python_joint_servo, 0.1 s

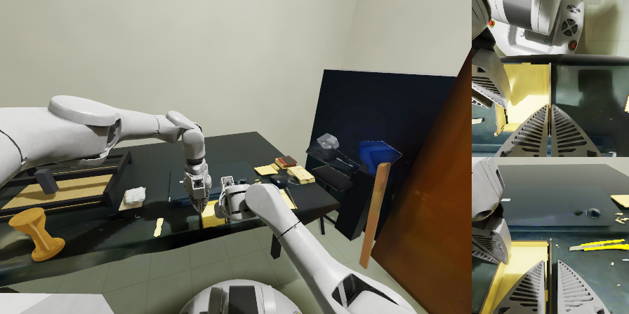R joints -65 1 -33 -99 46 -63 -48, 364 70 25, 69 17 -70, 25 -97 0, 22. L joints -5 22 114 -49 12 -45 -57, 361 167 24, 9 2 -100, -25 97 0, 3. Base. Camera -242 24 578, 89 0 -46, 0 -100 0
right.servo_j([-1.141, 0.013, -0.580, -1.727, 0.798, -1.096, -0.843])
right.gripper.move(0.022)
left.servo_j([-0.090, 0.386, 1.994, -0.849, 0.204, -0.789, -0.996])
left.gripper.move(0.003)
base.move(0.000, 0.000, 0.000)

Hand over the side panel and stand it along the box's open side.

right.servo_j([-1.147, 0.020, -0.567, -1.758, 0.806, -1.128, -0.866])
right.gripper.move(0.024)
left.servo_j([-0.090, 0.386, 1.995, -0.849, 0.204, -0.790, -0.996])
left.gripper.move(0.018)
